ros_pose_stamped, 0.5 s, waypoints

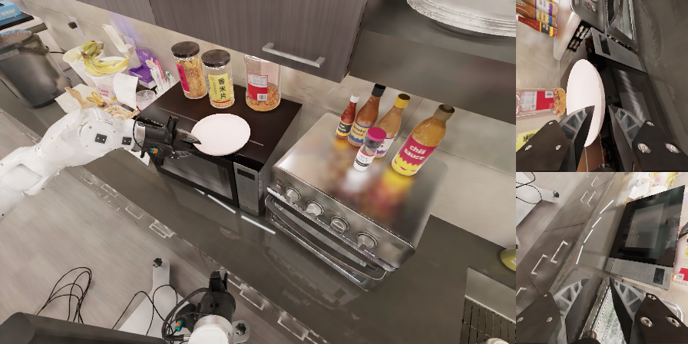R 373 -308 194, 63 46 -63, 51 37 78, 28. L 608 -43 317, 69 -40 -61, -62 11 -78, 22. Camera 288 -481 847, 51 34 -79, 55 -84 -1
right_pose: {position: {x: 0.3733, y: -0.3084, z: 0.1935}, orientation: {x: 0.409, y: 0.805, z: 0.383, w: 0.196}}
right_gripper: {position: 0.0284}
left_pose: {position: {x: 0.6077, y: -0.0431, z: 0.3175}, orientation: {x: -0.529, y: 0.724, z: -0.406, w: 0.178}}
left_gripper: {position: 0.0225}

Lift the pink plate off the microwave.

right_pose: {position: {x: 0.3734, y: -0.3085, z: 0.1936}, orientation: {x: 0.410, y: 0.805, z: 0.383, w: 0.195}}
right_gripper: {position: 0.0277}
left_pose: {position: {x: 0.6141, y: -0.0472, z: 0.3116}, orientation: {x: -0.530, y: 0.723, z: -0.406, w: 0.179}}
left_gripper: {position: 0.0218}
